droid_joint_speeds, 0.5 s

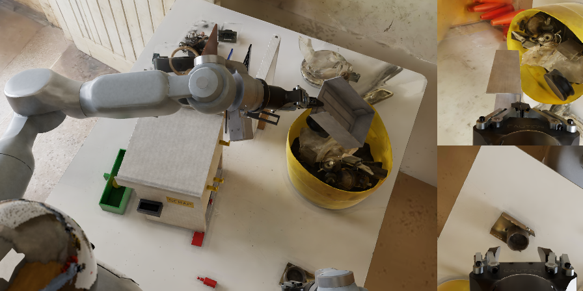R joints -62 -38 5 135 -83 24 3, 309 -293 100, 27 20 -94, -60 80 0, 65. L joints -20 -69 42 -90 32 0 48, 635 -163 274, 58 -62 -53, -3 63 -77, 2. Camera 43 -229 1156, 40 22 -89, 47 -88 0

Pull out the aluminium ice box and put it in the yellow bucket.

[0.00, 0.00, 0.00, 0.00, 0.00, 0.00, 0.00, 0.34, 0.03, -0.20, 0.11, 0.25, 0.10, -0.03, -0.09, 1.00]
